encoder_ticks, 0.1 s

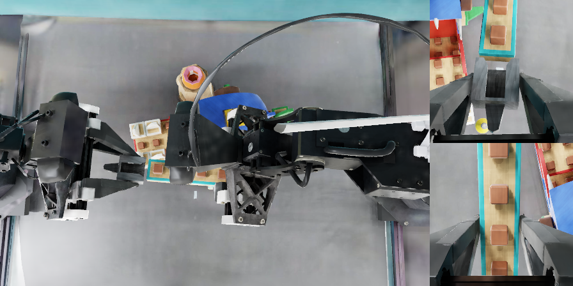R joints -5 0 4 12 65 -3, -4 -35 242, -15 38 -91, 98 -4 -18, 31. L joints 6 -29 39 -18 21 10, 2 106 255, -11 -72 -68, -98 -3 19, 36. Camera -13 -23 721, 12 0 -99, 2 -100 0
1993,2051,2088,2184,2786,2009,31,2115,1721,2489,1842,2289,2158,36

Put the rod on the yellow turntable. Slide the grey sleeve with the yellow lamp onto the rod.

1993,2051,2088,2184,2786,2009,0,2111,1731,2482,1855,2290,2143,0
